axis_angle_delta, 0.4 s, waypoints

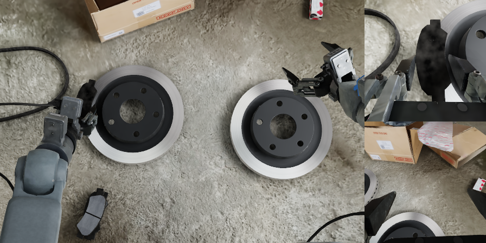R 423 -332 231, 79 22 -57, 26 -96 0, 101. L 518 151 46, 59 -33 -74, -50 -87 -1, 47. Camera 135 28 1331, 20 -7 -98, -31 -95 0

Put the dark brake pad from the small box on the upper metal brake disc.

left position: 0.1 -0.3 -0.8; rotation: -0.67 0.70 -0.23 0.4; gripper: 0.8
